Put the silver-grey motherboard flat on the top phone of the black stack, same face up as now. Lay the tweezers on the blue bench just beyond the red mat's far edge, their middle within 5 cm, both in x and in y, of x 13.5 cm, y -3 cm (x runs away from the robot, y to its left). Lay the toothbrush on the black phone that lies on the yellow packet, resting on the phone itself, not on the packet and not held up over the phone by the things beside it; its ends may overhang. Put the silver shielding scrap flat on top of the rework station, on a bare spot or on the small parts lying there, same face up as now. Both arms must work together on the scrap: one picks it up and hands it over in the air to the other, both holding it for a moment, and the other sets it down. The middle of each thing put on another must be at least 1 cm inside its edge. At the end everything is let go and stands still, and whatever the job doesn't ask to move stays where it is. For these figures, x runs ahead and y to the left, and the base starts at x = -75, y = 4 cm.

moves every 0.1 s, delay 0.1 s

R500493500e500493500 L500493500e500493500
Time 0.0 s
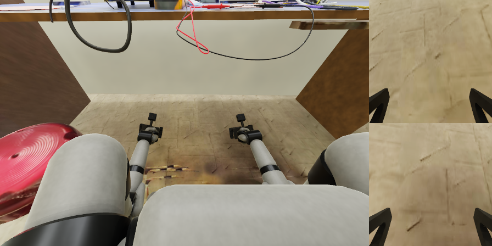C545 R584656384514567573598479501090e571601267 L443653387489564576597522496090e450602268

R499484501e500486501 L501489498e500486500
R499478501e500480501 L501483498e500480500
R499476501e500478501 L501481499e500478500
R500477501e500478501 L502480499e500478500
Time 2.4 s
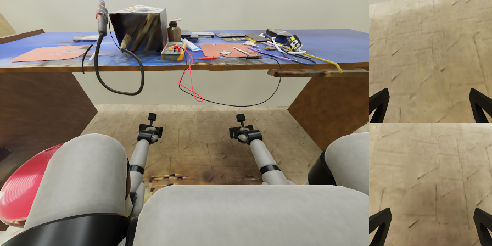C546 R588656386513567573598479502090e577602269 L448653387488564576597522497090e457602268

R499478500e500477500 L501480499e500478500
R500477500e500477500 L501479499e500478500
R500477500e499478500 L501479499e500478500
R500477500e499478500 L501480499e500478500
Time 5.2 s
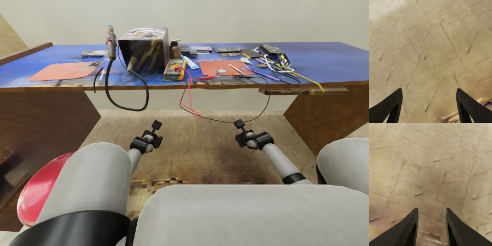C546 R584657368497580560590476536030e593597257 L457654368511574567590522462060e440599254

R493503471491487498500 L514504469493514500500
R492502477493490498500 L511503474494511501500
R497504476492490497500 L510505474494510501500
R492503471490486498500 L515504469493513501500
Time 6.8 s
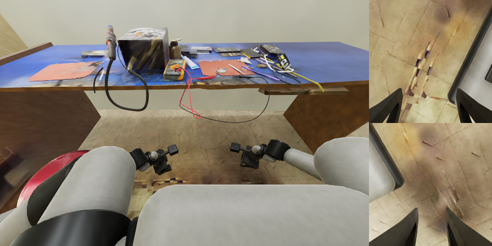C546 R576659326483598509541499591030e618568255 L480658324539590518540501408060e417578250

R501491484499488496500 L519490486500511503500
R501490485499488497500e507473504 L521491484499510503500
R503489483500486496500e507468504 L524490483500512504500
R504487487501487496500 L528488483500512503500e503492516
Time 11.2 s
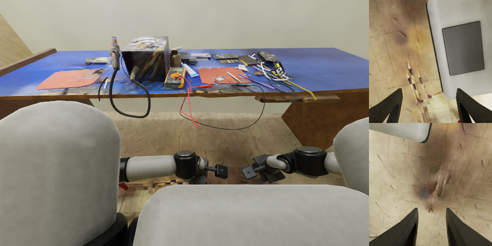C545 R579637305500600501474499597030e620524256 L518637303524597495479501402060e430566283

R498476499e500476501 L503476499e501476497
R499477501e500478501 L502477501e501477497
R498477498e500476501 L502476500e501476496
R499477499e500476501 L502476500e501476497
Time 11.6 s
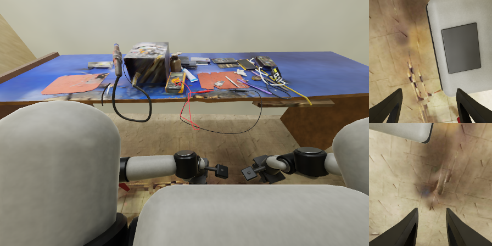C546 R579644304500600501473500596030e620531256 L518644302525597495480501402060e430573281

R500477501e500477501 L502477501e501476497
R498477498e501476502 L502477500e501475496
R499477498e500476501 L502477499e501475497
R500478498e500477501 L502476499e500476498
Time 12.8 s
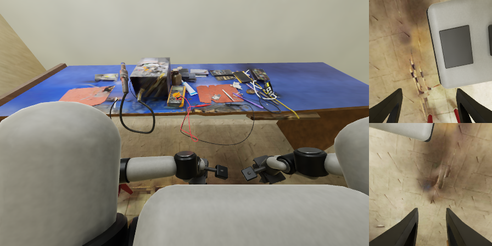C545 R581640301500600500475500597030e621527253 L519640299524597495479500402060e431570280

R500478499e501477501 L502476500e500476497
R499476500e500476501 L503476499e500476497
R499477500e500478501 L502477501e500477497
R498476500e501477501 L502476500e500476497
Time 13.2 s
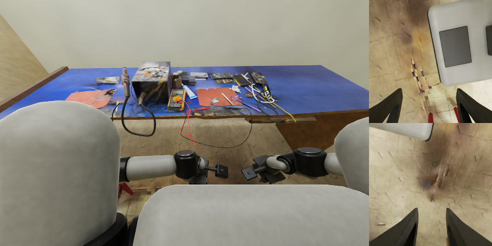C546 R581642299500600500474500596030e622529251 L519642297525597496480501402060e431571276

R498477499e500477501 L502476499e500476497
R499478500e500478501 L502478501e500476497
R499478498e500477501 L502477500e501475496
R501477499e500476501 L501476499e500475497
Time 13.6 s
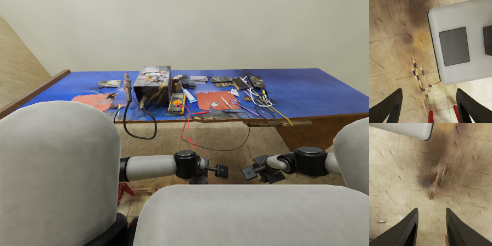C546 R583639302500600501473500596030e623526254 L521639299525597496480501402060e433569279

R499477498e500477500 L503476499e500476498
R500478501e500478501 L502477500e500477498
R497477499e501477501 L502476500e500476497
R498477500e501478502 L502477501e501476496
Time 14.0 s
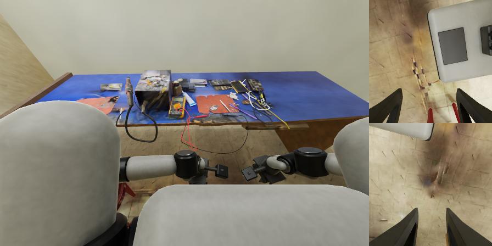C546 R580639302500600501473500596030e621526254 L519638300525597495480500402060e431568279

R499477499e501477502 L501477500e501475495
R498477495e500475501 L501477499e501475496
R499476499e499476501 L502477499e500476497
R499478500e500477501 L502477501e501477497
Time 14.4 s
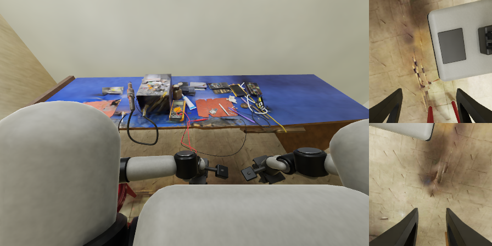C546 R583646303500600500473500596030e624533255 L522645301525597495479501402060e433575280

R499477501e500477501 L502476500e501475496
R500476500e499475501 L502476499e500475497
R500477501e500477501 L502477501e501476497
R498477499e500476501 L502476500e501475496
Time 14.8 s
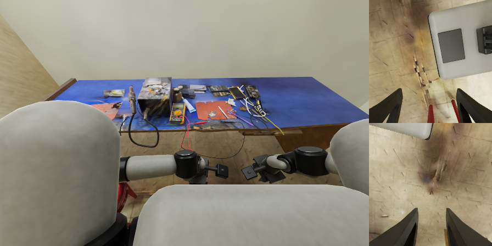C546 R579641303500600501473499596030e620528254 L518640300525597496480501402060e430570279

R499476499e500475501 L502476499e500475496
R500477500e500476501 L502477499e500476498
R501476503e500477501 L501478501e500477497
R499478499e500477501 L502477500e500475497
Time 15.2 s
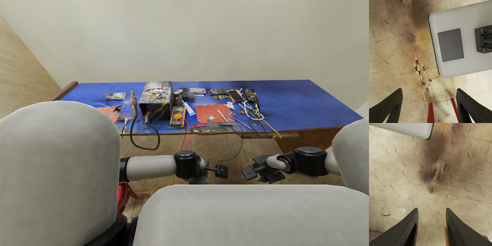C546 R581638299500600500474500597030e622525251 L520637297525597496479501402060e432567277

R499476500e500476501 L503476499e500476497
R500477502e500477501 L502477501e500477497
R499477499e500476501 L502476500e500475496
R500476499e500476501 L502476498e500475497
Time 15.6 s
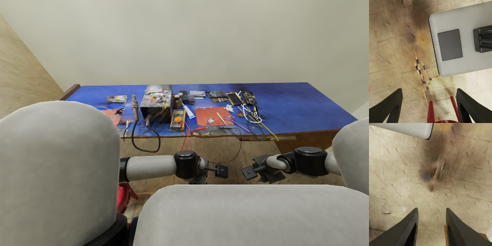C546 R584637302500600500474500596030e625524254 L523636300525597496480501402060e434566279

R500477499e500476500 L502476500e500476498
R499477501e500478501 L502477501e500477498
R498481500e500481501 L502481500e500480497
R499488499e500488501 L503488499e500488498
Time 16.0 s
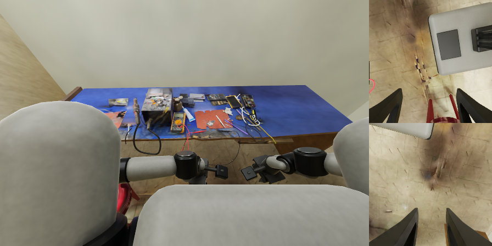C546 R583640301500600500474500596030e624528253 L522640298525597495480501402060e434570278

R500495500e500495501 L502494500e500495498
Re501498501 L502497500e500497498
Re500499501 L502498499e500498498
Re500499501 L503498500e501498498
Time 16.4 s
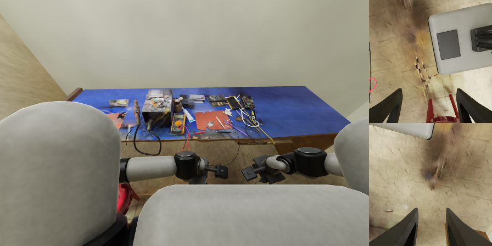C546 R583642302500600500473500596030e625529254 L522642299525597496480501402060e434571278

L503498500
L502498500
hold
hold
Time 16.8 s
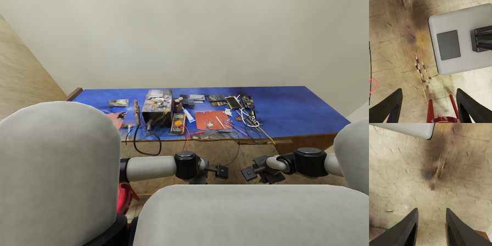C546 R583642301500600500473500596030e625529254 L522642299525597496480501402060e434571278

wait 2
B505498499
B510497499
B514495500
B517494500
B518493500
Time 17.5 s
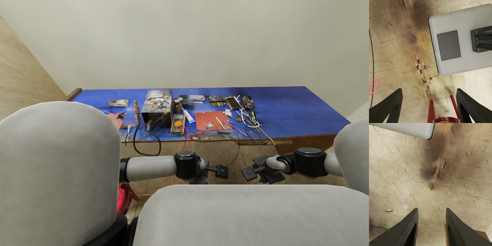C546 R584642302500600500473500596030e625529255 L523642300525597496480501402060e434571278

B518493500
B518493500
B518493500
B518493500
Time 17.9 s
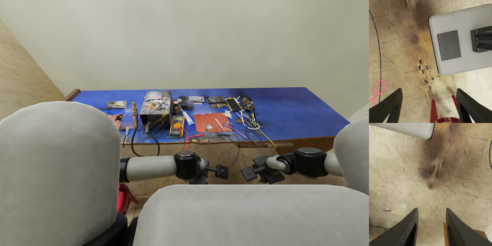C546 R584647302500600500475500597030e625534254 L523647301525597495479501402060e435577281

B518493500
B518493500
B518493500
B518493500
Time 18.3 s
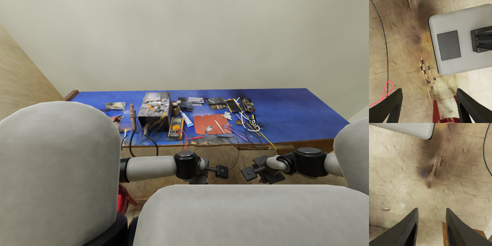C546 R578643298500600500474500596030e620530250 L518642296525597496479501402060e429572275

B518493500
B518493500
B518493500
B518494500
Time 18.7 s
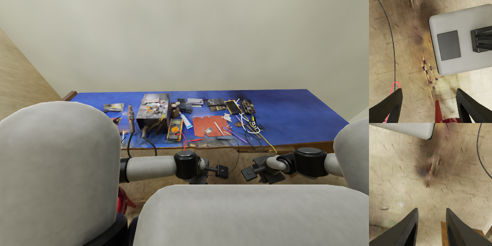C546 R579644301500600500474500597030e619531254 L518643300525597495479501402060e429573279

B518494500
B518494500
B518493500
B518493500
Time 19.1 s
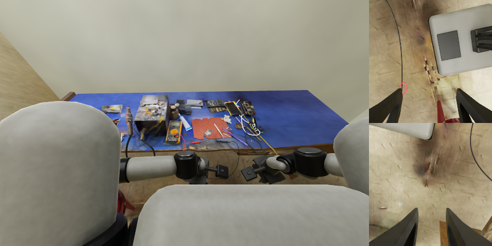C546 R577638302500600500475500597030e618525253 L516637300525597495478501402060e428567281

B518493500
B518493500
B518493500
B518493500
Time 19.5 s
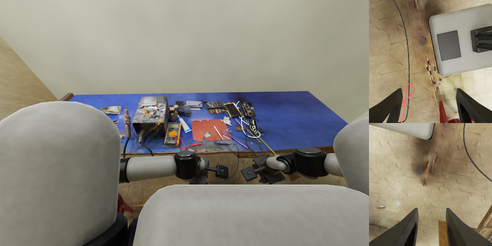C546 R582644303500600500474500597030e623531255 L521643301525597495479501402060e432573280

B518493500
B518493500
B518493500
B518493500
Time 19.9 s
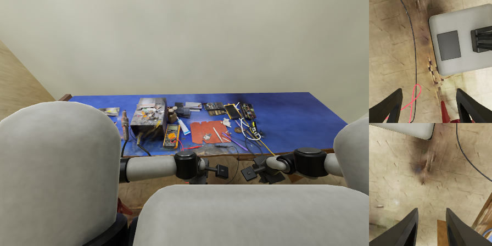C547 R583642298500600500474500596030e624529251 L523642296525597496479501402060e434571275

B519493500
B519493500
B519493500
B518493500
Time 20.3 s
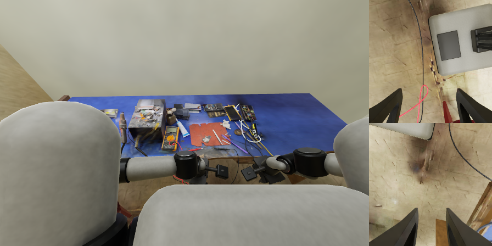C546 R580643300500600500474500596030e622530253 L520642298525597496479501402060e431572277

B518493500
B518493500
B518493500
B518493500
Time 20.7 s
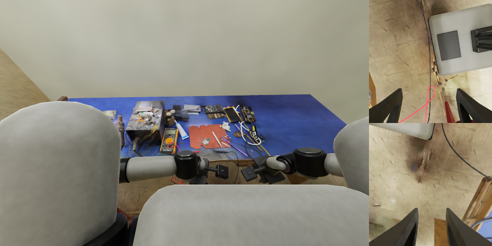C546 R582642302500600500473500596030e623529254 L521642299525597496480501402060e433571277

B518493500
B518493500
B518493500
B518493500
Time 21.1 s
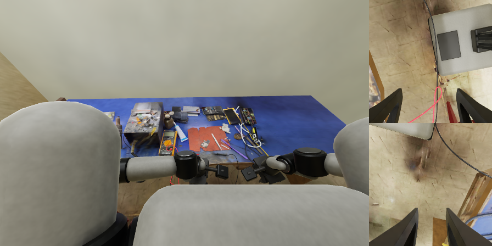C546 R580642301500600500474500597030e621529253 L519642299525597495479501402060e430572278

B518493500
B518494500
B518494500
B518493500
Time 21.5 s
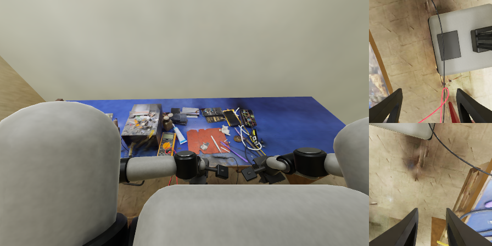C545 R585644302500600500475500597030e626531255 L525643301525597495478501402060e436573281

B518493500
B518493500
B518493500
B518493500
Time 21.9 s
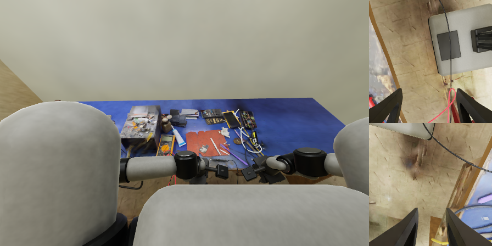C547 R580643301500600500474500597030e621530254 L519643299525597495479501402060e431572279

B518493500
B518493500
B518493500
B518493500
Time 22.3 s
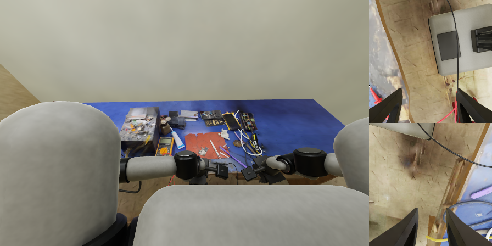C546 R579643302500600500473500596030e621530255 L518642299525597496480501402060e430572278

B518493500
B518493500
B518493500
B518493500
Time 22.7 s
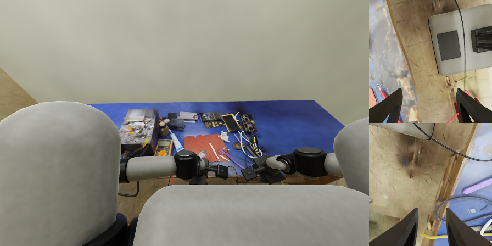C546 R582642301500600500474500596030e623528253 L521641299525597496479501402060e433571278

B518493500
B518494500
B518494500
B518494500
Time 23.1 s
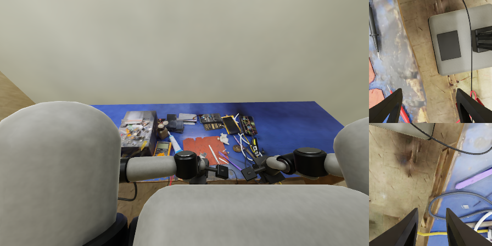C546 R578647304500600500474500597030e619534256 L517647302525597495479501402060e428576281

B518493500
B518493500
B518493500
B518493500
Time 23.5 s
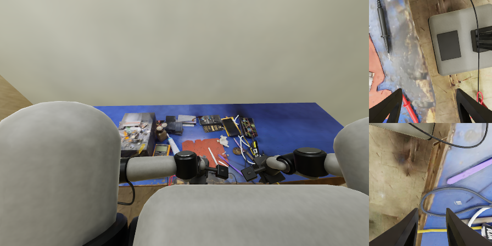C545 R575640300500600500474500597030e616527252 L514639298525597495479501402060e425569278

B518493500
B518493500
B518493500
B518493500
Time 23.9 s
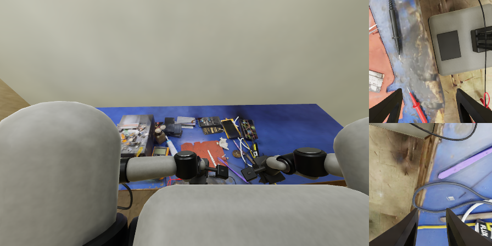C546 R580641302500600500474500596030e621528255 L519641300525597496480501402060e431570279

B519493500
B519493500
B519493500
B518493500
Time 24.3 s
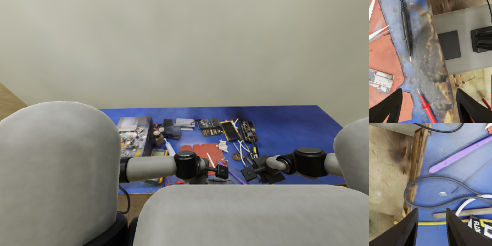C546 R580641302500600500474500597030e621528254 L519641300525597495479501402060e431570279

B518493500
B518493500
B518493500
B518493500
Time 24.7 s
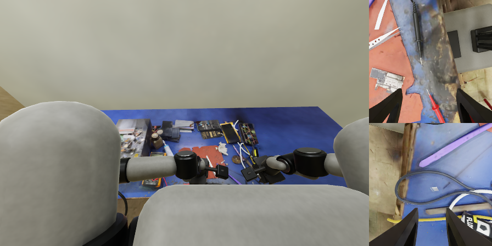C547 R582647297500600500475500597030e623534249 L521646296525597495479501402060e433576276

B518493500
B518493500
B518493500
B518493500
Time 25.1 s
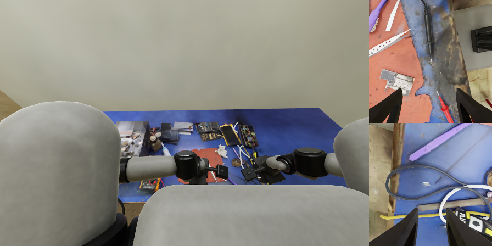C546 R580642302500600500474500597030e621529255 L519641301525597495479501402060e431571280

B518493500
B518493500
B518494500
B518494500
